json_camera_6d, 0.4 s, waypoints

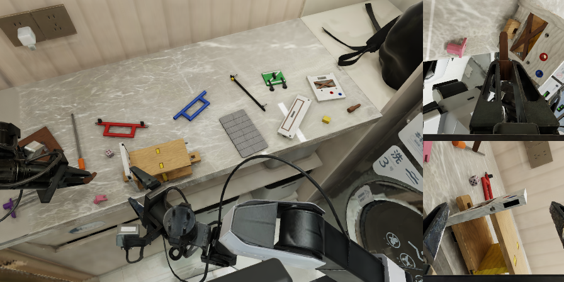R -176 105 630, -74 -53 41, 22 -77 -60, 100. L -292 85 636, 60 15 78, 52 -82 -23, 14. Camera 675, 0 -52 -85
{"right": {"position": [-0.176, 0.105, 0.630], "rotation": [-0.641, 0.354, -0.681, 0.217, -0.767, -0.604], "gripper": 0.100}, "left": {"position": [-0.292, 0.085, 0.636], "rotation": [-0.609, -0.544, 0.576, 0.515, -0.824, -0.234], "gripper": 0.014}}

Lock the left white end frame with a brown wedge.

{"right": {"position": [-0.176, 0.105, 0.630], "rotation": [-0.641, 0.355, -0.681, 0.218, -0.766, -0.605], "gripper": 0.101}, "left": {"position": [-0.270, 0.072, 0.641], "rotation": [-0.732, -0.204, 0.650, 0.269, -0.963, 0.001], "gripper": 0.000}}
